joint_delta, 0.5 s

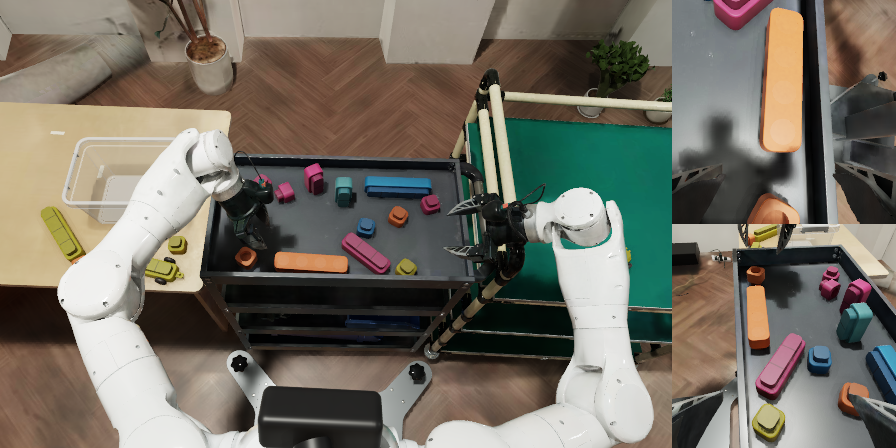R joints -37 -26 52 -77 32 16 86, 461 -253 300, 14 78 -61, 99 -15 4, 75. L joints 2 -52 3 -61 -28 27 -89, 478 157 212, -22 -40 -89, -97 -3 26, 66. Camera 8 -3 1199, 45 0 -89, 4 -100 3

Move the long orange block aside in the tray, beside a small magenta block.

L427343732643351446498501
